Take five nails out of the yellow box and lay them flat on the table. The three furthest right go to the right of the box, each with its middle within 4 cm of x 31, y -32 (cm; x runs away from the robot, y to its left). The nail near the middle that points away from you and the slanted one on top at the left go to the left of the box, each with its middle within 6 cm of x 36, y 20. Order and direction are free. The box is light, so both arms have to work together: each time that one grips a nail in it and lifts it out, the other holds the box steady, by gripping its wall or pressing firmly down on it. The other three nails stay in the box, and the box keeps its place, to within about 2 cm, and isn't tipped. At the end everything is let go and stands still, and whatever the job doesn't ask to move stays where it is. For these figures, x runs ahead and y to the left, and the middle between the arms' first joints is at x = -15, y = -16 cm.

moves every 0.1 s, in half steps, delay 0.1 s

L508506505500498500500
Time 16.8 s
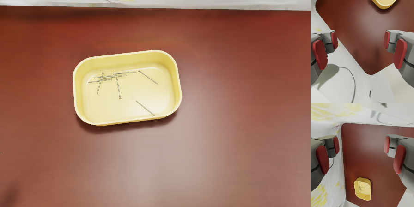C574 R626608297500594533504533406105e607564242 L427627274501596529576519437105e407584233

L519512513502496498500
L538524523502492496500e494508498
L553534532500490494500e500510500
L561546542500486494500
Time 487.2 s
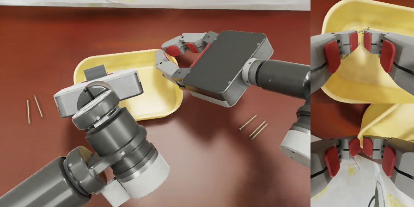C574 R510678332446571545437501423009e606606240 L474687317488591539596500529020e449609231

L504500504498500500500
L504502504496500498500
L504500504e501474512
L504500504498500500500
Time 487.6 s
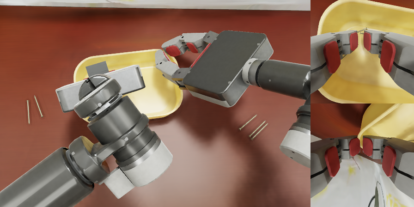C574 R510678332446571545437501423009e606606240 L475687317489592537596500529020e451606232

L500500504
L502500504498500500500
L502502504
L504500504498500498500
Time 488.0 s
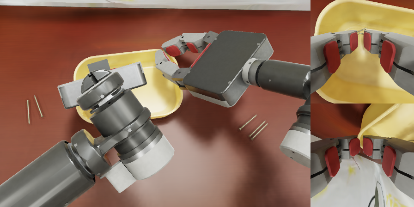C574 R510678332446571545437501423009e606606240 L475688318489593536596501529020e451602233

L504500502
L500500502
L500504500e498488506
Le498488506
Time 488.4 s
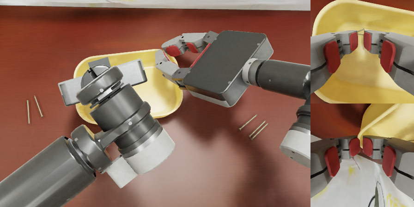C574 R510678332446571545437501423009e606606240 L476688318489593535596500529020e452601234

L496500502e504490502
L498504500e506492502
Le506492502
L500502500e508492499
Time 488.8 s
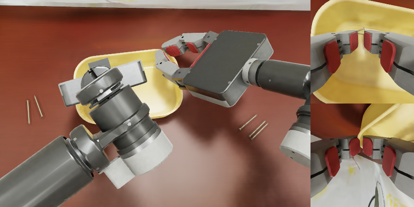C574 R510678332446571545437501423009e606606240 L476689318489593535596500529020e451600234

L500504502e510492499
Le508492499
hold
hold
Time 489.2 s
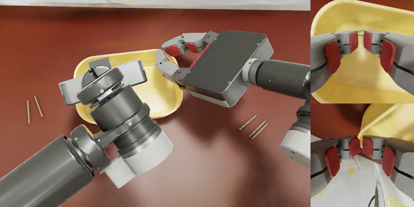C574 R510678332446571545437501423009e606606240 L476689319489593535596500529020e451600234

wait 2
L502500502498508500500
L506500504500518500500
L506500506502520500500
L504502504500520500500
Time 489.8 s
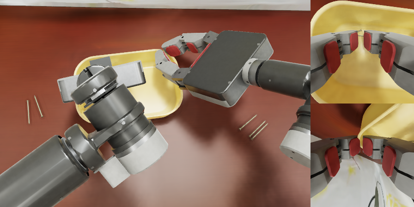C574 R510678332446571545437501423009e606606240 L477689320493593536598500520020e449601234

L506500504500518500500
L506500506502518500500
L506502504502520500500
L504502502500520500500
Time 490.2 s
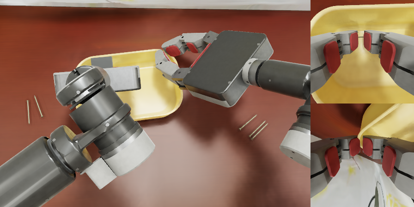C574 R510678332446571545437501423009e606606240 L479688321498593537600500505020e445603234

L506502504500520500500
L508500503502520500500e492514495
L506500502502518500500e494514494
L508502501500518500500
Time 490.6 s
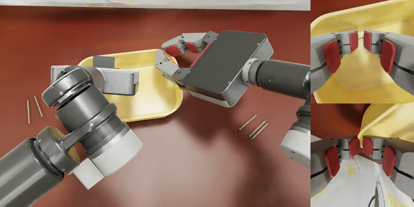C574 R510678332446571545437501423009e606606240 L480688321504592538599501489020e442605234

L504500502500510500500
L504500500500514500500
L506502498500522500500
L502500500500514500500
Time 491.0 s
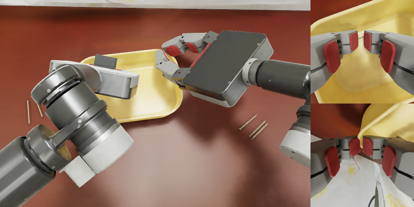C574 R510678332446571545437501423009e606606240 L482688321509592538597501476020e439606234

L502500500500514500500
L504500500500518500500
L502500500500514500500
L502500498500514498500
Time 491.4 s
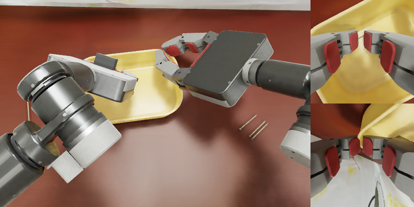C574 R510678332446571545437501423009e606606240 L483688321513592536593501464020e437605234

L504500498500516498500
L502502498500516500500
L502500500500510500500
L502500500500510500500
